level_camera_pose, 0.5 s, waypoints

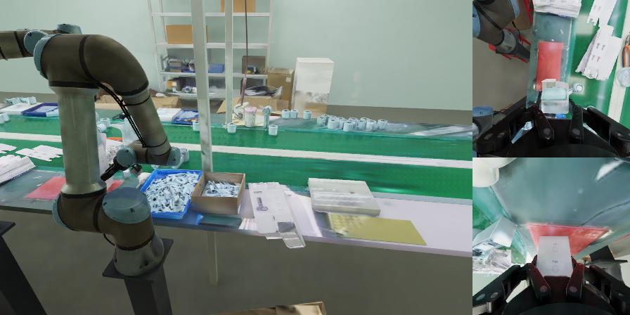R -596 617 973, -81 59 4, -5 0 -100, 69. L -608 337 1007, -1 100 -8, 4 8 100, 61. Camera 678, 0 47 88, 100 0 0
R351654493419559504495500400069 L348584502499600492504508600061

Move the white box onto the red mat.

R351654493419559504495500400048 L348588497499600492504508600040
